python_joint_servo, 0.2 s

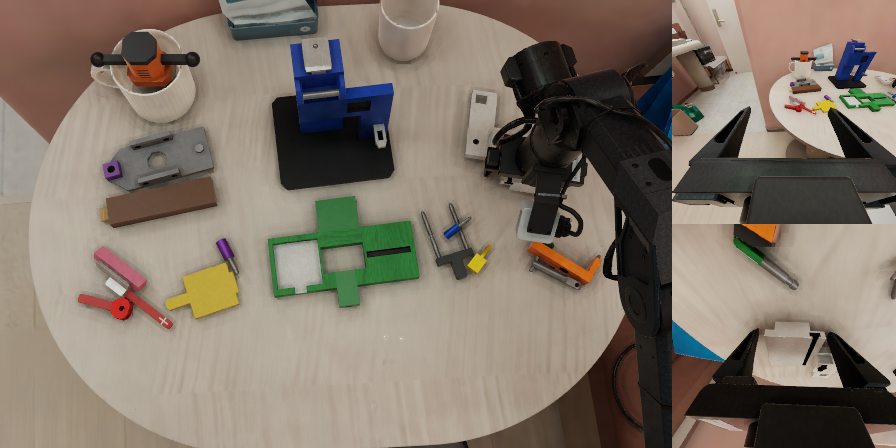R joints 11 145 -122 61 -2 -155, 451 -236 19, 6 -2 -100, 22 98 -1, 86. L joints 1 -1 -2 6 0 3, 121 329 168, 100 1 -9, 1 -100 -1, 101. Camera 159 26 910, 26 -1 -97, -6 -100 0
right.servo_j([0.200, 2.526, -2.121, 1.067, -0.041, -2.711])
right.gripper.move(0.086)
left.servo_j([0.010, -0.025, -0.026, 0.097, -0.002, 0.045])
left.gripper.move(0.101)

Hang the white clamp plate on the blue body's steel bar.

right.servo_j([0.198, 2.531, -2.136, 1.078, -0.040, -2.706])
right.gripper.move(0.046)
